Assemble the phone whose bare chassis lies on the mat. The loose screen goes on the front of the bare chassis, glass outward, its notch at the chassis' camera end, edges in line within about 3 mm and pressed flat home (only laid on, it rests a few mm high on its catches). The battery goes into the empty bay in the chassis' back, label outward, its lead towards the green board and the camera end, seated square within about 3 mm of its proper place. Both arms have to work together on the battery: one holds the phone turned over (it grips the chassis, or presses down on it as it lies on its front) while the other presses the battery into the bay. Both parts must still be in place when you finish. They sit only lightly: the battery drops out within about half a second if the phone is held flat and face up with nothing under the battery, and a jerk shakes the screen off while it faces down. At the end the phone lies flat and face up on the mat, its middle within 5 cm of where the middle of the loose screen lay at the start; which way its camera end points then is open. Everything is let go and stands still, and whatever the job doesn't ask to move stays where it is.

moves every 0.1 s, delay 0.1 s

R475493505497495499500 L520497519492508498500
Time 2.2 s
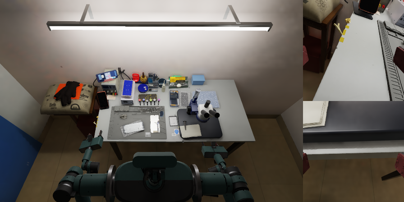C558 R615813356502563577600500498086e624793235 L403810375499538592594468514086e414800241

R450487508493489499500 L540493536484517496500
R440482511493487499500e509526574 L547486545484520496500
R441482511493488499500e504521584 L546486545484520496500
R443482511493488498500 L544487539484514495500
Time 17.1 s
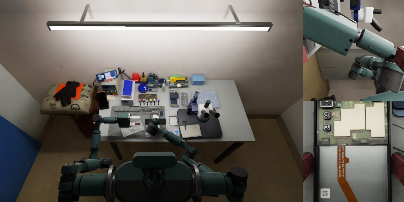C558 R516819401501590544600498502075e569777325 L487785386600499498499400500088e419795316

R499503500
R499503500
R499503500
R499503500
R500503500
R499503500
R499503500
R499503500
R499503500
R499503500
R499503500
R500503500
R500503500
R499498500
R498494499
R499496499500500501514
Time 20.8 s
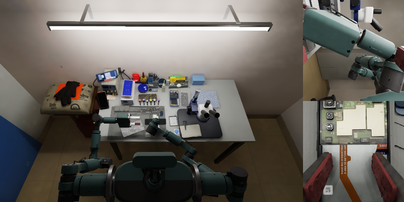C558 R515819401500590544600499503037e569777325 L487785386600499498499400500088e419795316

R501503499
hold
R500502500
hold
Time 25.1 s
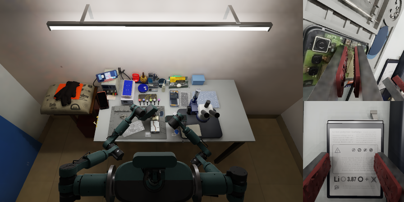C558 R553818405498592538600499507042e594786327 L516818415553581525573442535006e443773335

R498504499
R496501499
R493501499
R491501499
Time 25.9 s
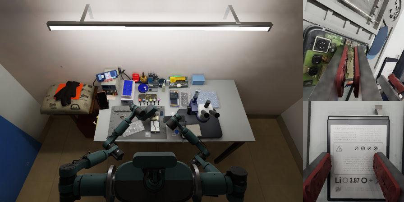C558 R550819405499592539600499507041e592786327 L516818415553581525573441535005e442773335

R502495496500500500519
R504496493500500500519
R504497493500500500523
R504498494500501500516
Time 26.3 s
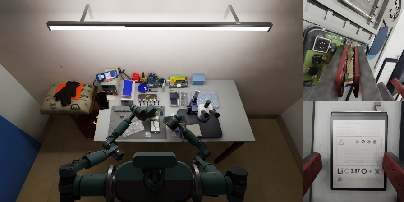C558 R550818403498592538600499507065e592786326 L516818415553581525573441535005e442773335

R502501496500500500505
R501504498
R501503499
hold
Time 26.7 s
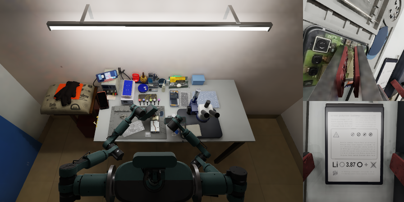C558 R551818401499592538600499507075e593788325 L516818415553581525573441535005e442773335

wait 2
R501500500
R502501499
R501504499
R500507499
R500506500
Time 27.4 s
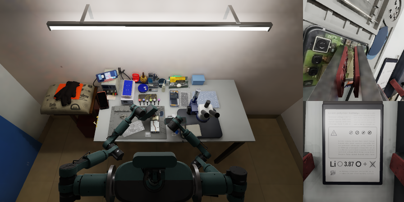C558 R551819401498592538600499507075e594788325 L516818415553581525573441535005e442773335

R501504500
hold
hold
R500500500500501500460
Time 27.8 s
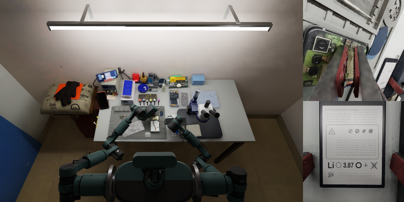C558 R552821401498592538600499507075e594789324 L516818415553581525573441535005e442773335

R500500500500501500460
R500500500500500500460
R500500500500500500460
R500500500500500500460
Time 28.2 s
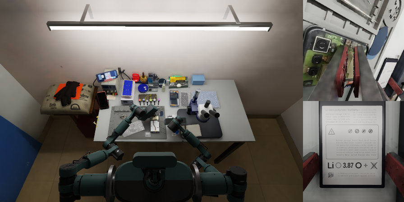C558 R552821401498592538600499507064e594788324 L516818415553581525573441535005e442773335

R499487500
R499474500
R490471498
R482473495
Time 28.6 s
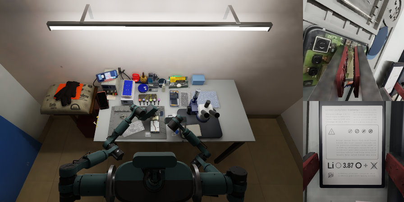C558 R552816401499592538600498507064e593787326 L516818415553581525573441535005e442773335

R469481491500501501490
R459488489
R451494486501501500490
R448498485
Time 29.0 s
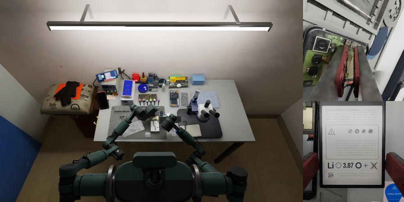C558 R537808396499592538600499505064e583782327 L516818415553581525573441535005e442773335

R453502487500501500490
R460504490
R474507495
R484509499
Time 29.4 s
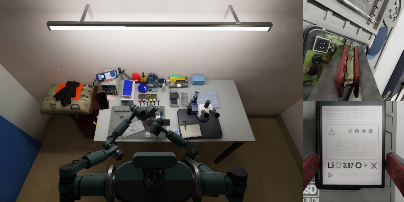C558 R519809391499592538600499504064e571778325 L516818415553581525573441535005e442773335

R493510502
R498511503
R499506501
hold
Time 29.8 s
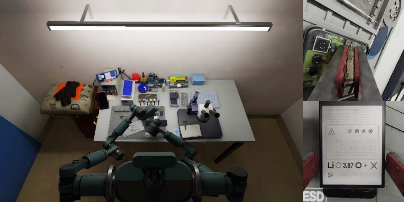C558 R516813392499592539600499504064e569778324 L516818415553581525573441535005e442773335

hold
hold
R500502497500501500490
R499504493500502500490
R498506492
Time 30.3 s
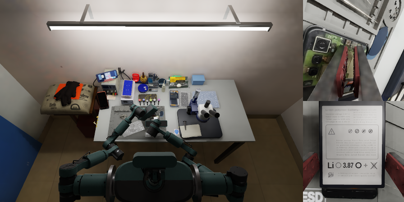C558 R517814392500592539600499503064e569778323 L516818415553581525573441535005e442773335

R498507494
R499507497500501500490
R500507499
R500506499
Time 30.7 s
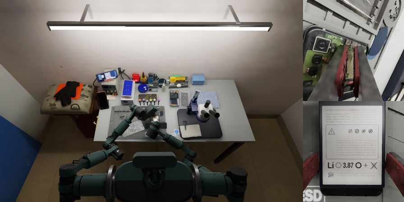C558 R516816389500592539600499501064e569780322 L516818415553581525573441535005e442773335

R500505500
R500503500500500500514
R500501500500500500509
R500501500500500500505
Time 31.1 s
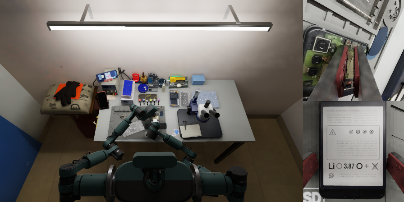C558 R516817389500592539600499501067e569780321 L516818415553581525573441535005e442773335

hold
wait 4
R500498500
R500495502500500500493
R500492503500500501493
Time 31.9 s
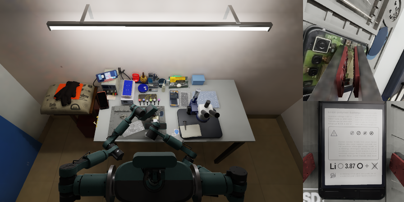C558 R516817389500592539600499501072e569780321 L516818415553581525573441535005e442773335

R500494506500500500484
R500498509500500500486
R500500509500500500483
R500502508500500500487
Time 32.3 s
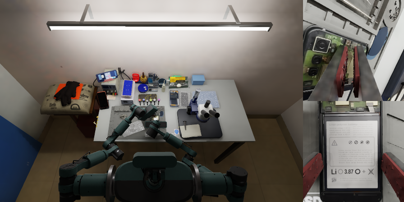C558 R516816392501592539600499500054e569779323 L516818415553581525573441535005e442773335

R500504505500500500494
R500506502
R500507500
R500506500
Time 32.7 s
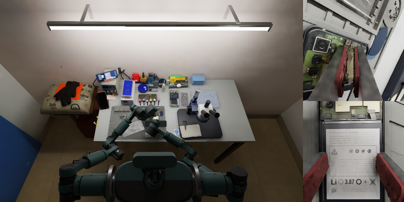C558 R516817394500592539600500500046e569778324 L516818415553581525573441535005e442773335

R500503500
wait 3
R500502500
R500503499
hold
